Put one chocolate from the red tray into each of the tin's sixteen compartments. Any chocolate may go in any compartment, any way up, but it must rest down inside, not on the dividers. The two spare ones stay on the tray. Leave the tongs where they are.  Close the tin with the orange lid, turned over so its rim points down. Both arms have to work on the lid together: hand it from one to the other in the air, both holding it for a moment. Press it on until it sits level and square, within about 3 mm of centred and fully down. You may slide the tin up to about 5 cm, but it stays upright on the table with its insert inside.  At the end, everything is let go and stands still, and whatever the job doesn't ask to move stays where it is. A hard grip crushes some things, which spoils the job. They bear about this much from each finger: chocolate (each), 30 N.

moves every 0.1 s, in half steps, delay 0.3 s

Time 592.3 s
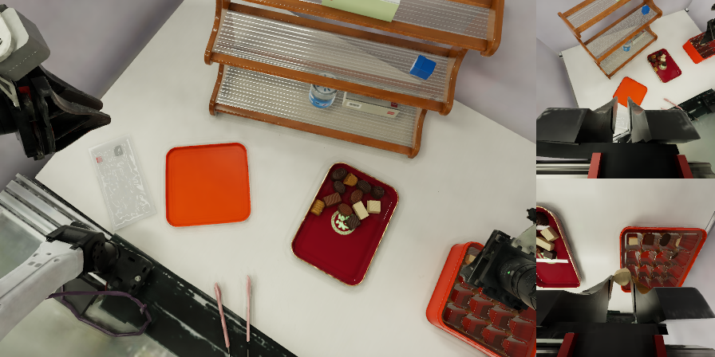C574 R600664250517593531586502449032 L447603299575545549555499416020

R550538481501490502500
R523538500504490500500
R510518515507490497500
R501508515507492497500
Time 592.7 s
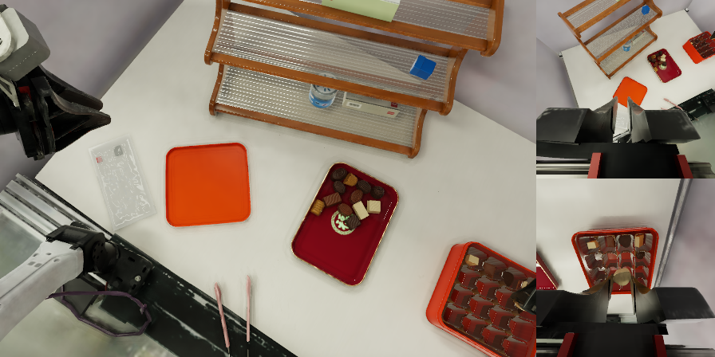C574 R620667240517594528583502445032 L447603299575545549555499416020

R496506512506492498500
R493506509504494500500
R491506505
R491504505
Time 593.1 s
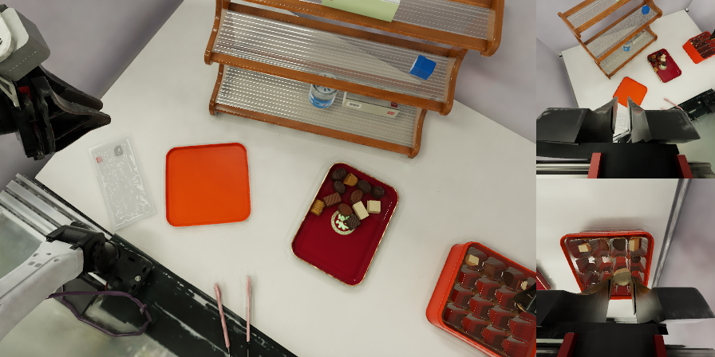C574 R623670240517594530585502447032 L447603299575545549555499416020

R491504505
R495500504
R497498503
R499496503
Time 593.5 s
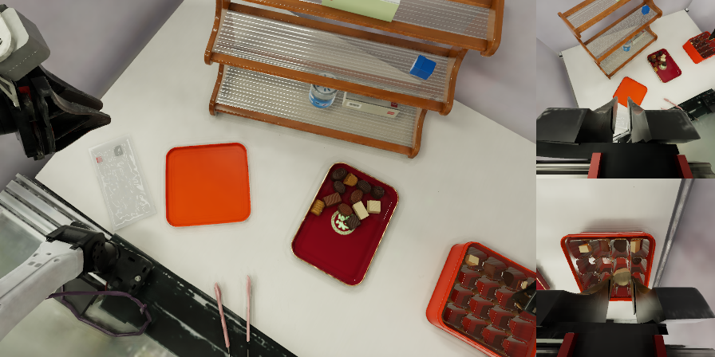C574 R622671240516594531585502448032 L447603299575545549555499416020

hold
hold
hold
hold
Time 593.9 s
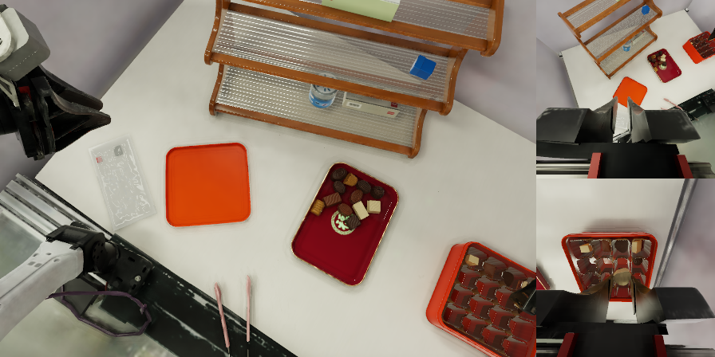C574 R622671241516593532586503449032 L447603299575545549555499416020

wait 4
R506504504501500497500
R511514511504500494500
R509522512
R506530510501500497500
R504528509
R504526509
R498532505498498501500
R494532502
